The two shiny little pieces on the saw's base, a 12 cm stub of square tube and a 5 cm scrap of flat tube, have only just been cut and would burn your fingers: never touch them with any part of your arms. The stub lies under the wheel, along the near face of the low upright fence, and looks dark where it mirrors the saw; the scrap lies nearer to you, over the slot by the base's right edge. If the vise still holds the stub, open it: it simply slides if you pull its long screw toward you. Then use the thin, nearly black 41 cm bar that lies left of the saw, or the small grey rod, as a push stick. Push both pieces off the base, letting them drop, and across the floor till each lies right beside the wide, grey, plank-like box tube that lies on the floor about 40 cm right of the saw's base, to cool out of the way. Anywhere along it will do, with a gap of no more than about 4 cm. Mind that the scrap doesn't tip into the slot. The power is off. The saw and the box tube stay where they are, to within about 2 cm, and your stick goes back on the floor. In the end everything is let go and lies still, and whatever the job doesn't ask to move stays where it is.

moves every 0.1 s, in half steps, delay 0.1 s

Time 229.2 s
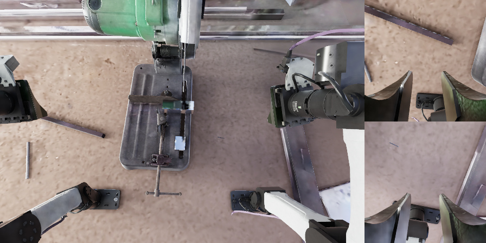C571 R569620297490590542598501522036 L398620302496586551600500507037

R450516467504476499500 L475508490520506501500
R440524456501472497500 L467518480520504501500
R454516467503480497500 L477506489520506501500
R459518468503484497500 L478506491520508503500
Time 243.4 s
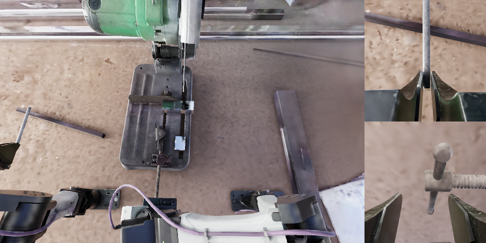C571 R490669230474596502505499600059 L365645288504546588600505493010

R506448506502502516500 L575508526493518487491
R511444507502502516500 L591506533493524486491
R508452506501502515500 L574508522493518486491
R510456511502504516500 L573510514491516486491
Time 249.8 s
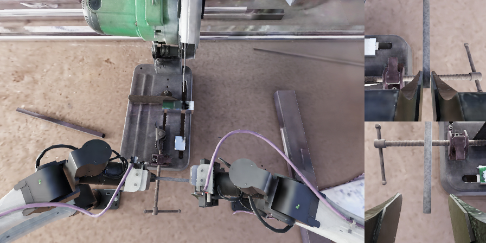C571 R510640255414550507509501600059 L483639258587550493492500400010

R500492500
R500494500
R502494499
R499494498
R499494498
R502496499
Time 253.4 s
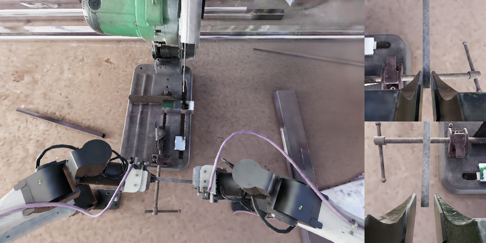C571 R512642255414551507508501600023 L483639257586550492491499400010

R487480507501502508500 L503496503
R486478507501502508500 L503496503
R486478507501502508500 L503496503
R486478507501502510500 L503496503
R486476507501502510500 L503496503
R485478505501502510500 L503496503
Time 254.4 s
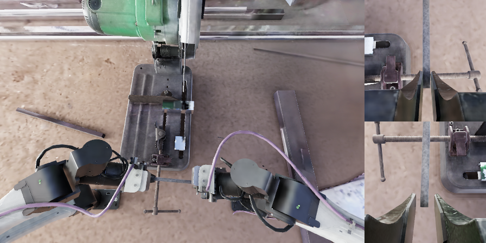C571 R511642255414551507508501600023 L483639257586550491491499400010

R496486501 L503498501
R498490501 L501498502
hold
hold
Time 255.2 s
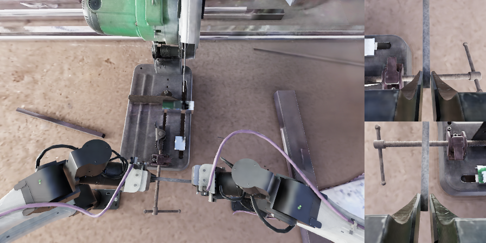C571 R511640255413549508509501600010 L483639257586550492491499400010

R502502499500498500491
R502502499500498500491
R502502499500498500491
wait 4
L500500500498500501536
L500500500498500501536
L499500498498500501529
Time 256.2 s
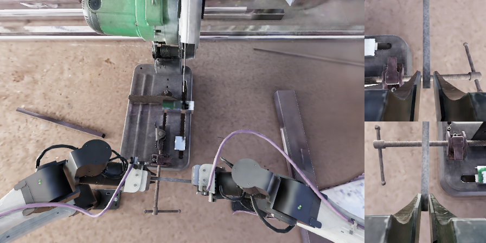C571 R511640255413549508509500600010 L483639258587549492491500400030

hold
hold
hold
hold
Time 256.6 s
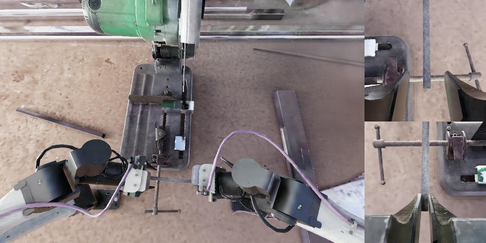C571 R511640255413549508509500600010 L483639258587549492491500400045

R523502500499504498491 L470492500
R546502503499506498491 L442482504
R543504502499506498491 L446484502
R533506514499518496491 L441482500498494507500
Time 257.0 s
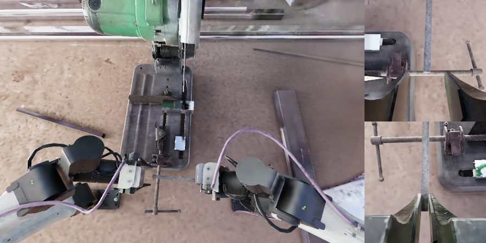C571 R514640257413549510512500599010 L479636260588548495495500400045

R521514524495528491491 L436490499494488513500
R518516545493544487491 L431488516493472515500
R517512560494556489491 L438488522491464516500
R512514568496560489491 L446494521490460519500
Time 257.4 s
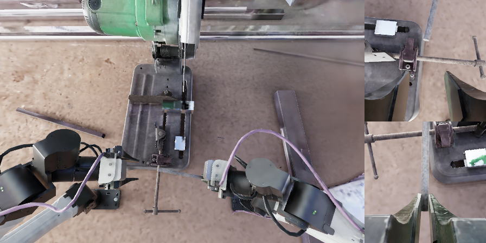C571 R518640259416550519522500598010 L471631264587549505505501400045

R505516568497558491491 L446498532488452521500
R500530553499544492491 L444498539487446524500
R495540540500532494491 L443498544487442522500
R492550526501520496491 L443498544487440522500
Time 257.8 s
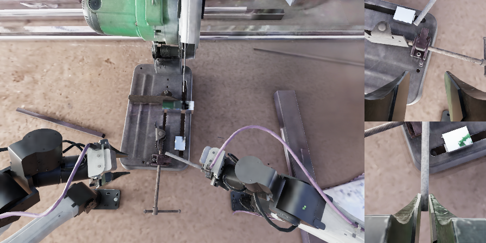C571 R519645266426558534542501591010 L465626268582552521524500403045

R492556520498514494491 L446502545487442522500
R491540516501510496491 L455510535486454520500
R488528515501510497491 L457512534488458519500
R488520515502508499491 L460514531487460517500
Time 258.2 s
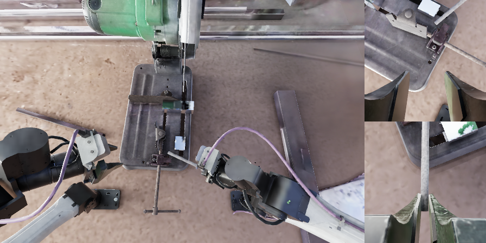C571 R520653267430563534544501590010 L460623273573557537545500411045

R490522514502508499491 L461508529489462517500
R491524512501508497491 L465506527490466514500
R493516511502508499491 L469510522492472513500
R493516511502508499491 L476514515491480512500
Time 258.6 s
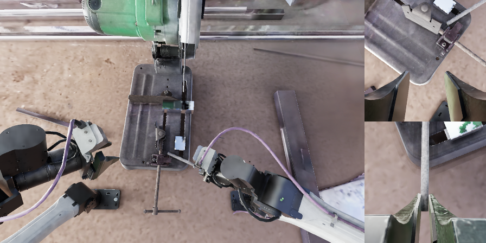C571 R519657267431565533544501590010 L456622276566560545556500417045

R495516510502508499491 L482516509493486511500
R497520510501508497491 L484514508493488509500
R498524507501508496491 L486514507494490508500
R499518509501508497491 L487512507494490508500
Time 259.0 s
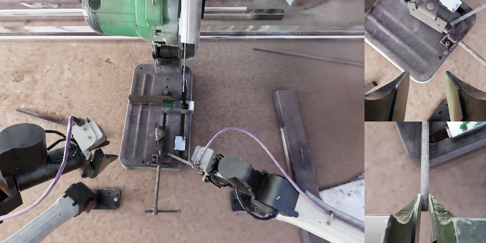C571 R519658267432566533544501590010 L455623277563562547560500420045

R499514509501508497491 L489510506494492508500
R501514508501508497491 L492508503496494506500
R501514508501508497491 L496504499
R502514506501508497491
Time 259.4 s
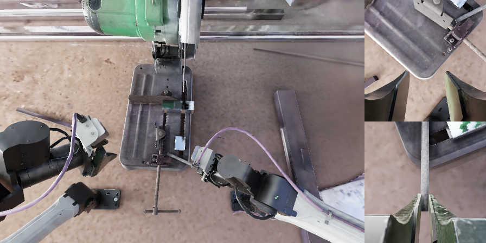C571 R518659267432566533544501590010 L454624278559565548563500422045

R502512506501508497491
R503512508501508497491
R505510507501506497491
R506508504501506497491
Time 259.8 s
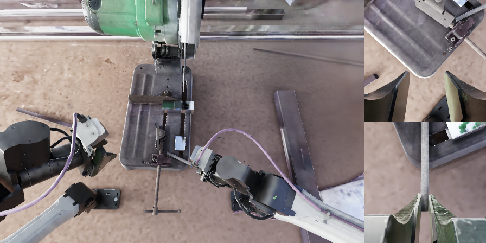C571 R518660267432565534546501589010 L453624278558566548563500423045

R505506502
R505504502
R505502502
R504502501
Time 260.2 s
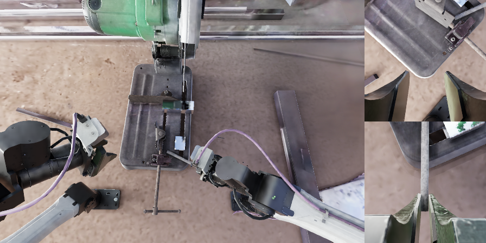C571 R518660268433565536548500588010 L453624278558566548563500423045

hold
R501500497
R501502497
R501500497
R501500497
R501500496
R501500496
hold
R501500497496498495491
R499500498494498489491
R499500498494498489491
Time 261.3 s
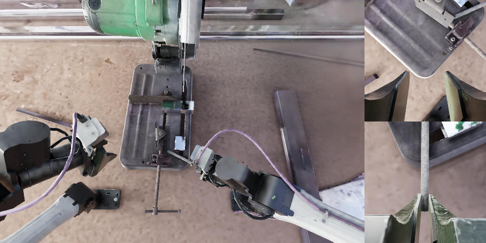C571 R518660268434566536548500588010 L453624278558566548563500423045

R499500498495498491491
R517496524497512497491
R533494550499526498491
R537492555500528500491
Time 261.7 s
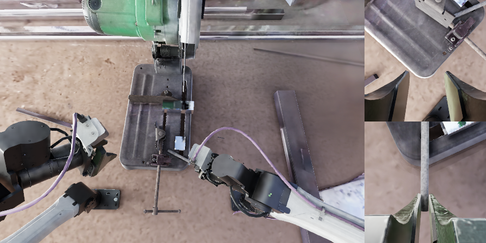C571 R519662269438569536551500586010 L453624278558566548563500423045

R540490560501532502491
R544486565503534503491
R538486559503530503491
R510448564514522514491
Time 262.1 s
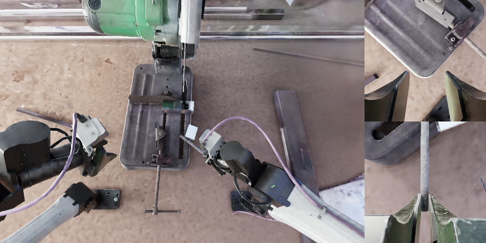C571 R528663279448571547567500575010 L453624278558566548563500423045

R483408570526514525491
R467396561528506526491
R457398547528500526491
R437430518519496517491
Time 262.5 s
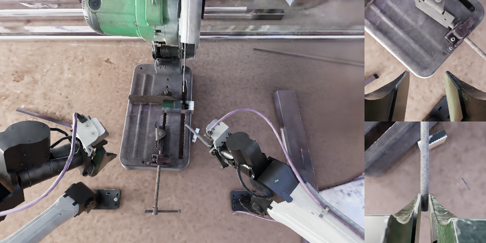C571 R529658285450568553573500568010 L453624278558566548563500423045

R423456500510498509491
R416468492505498507491
R428468519505506509491
R441460542512510515491
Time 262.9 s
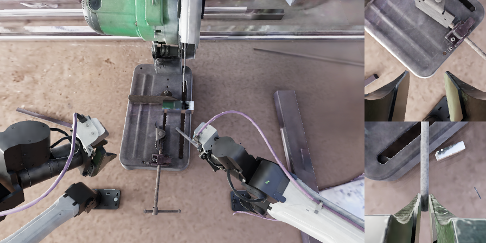C571 R521658281449571549569499573010 L453624278558566548563500423045

R444446556516510520491
R443442554516506522491
R445444549516504522491
R452448545516504522491
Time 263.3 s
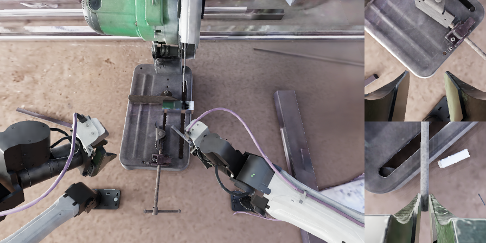C571 R517659284451572550571499571010 L453624278558566548563500423045

R455450541516504520491
R458450543516504520491
R456450543515504518491
R458450543516504520491
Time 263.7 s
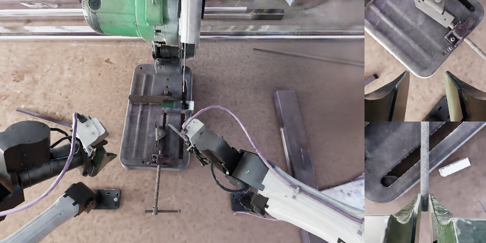C571 R514659286451571550571499571010 L454624278559566548563500423045

R463450539515504518491
R468448535515504518491
R471448532513504519491
R471450532513504519491
